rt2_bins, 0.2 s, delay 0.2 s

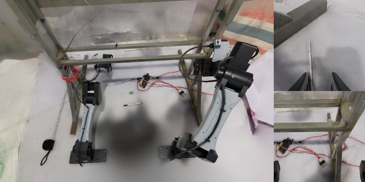R 285 -339 440, 82 0 -57, 0 -100 0, 98. L 674 264 13, 62 59 -52, 69 -73 -1, 29. Camera -138 -32 927, 52 -1 -85, -4 -100 -2

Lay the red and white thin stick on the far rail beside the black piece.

0 128 128 128 128 128 128 0 128 127 131 129 127 129 255
